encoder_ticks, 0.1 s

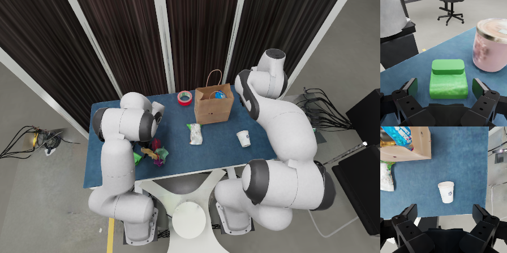R joints -2 -21 -13 -135 -5 114 -57, 419 -375 339, 0 0 -100, -1 -100 0, 85. L joints -18 33 6 -124 17 101 150, 329 268 40, -70 49 -52, 59 80 -4, 84. Camera -133 -22 1202, 47 -3 -88, -9 -100 -2
2020,1805,1899,514,1988,3345,1404,85,1845,2428,2119,640,2246,3200,3751,84

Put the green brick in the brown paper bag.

2020,1805,1899,514,1988,3345,1405,85,1854,2440,2111,637,2270,3220,3721,84
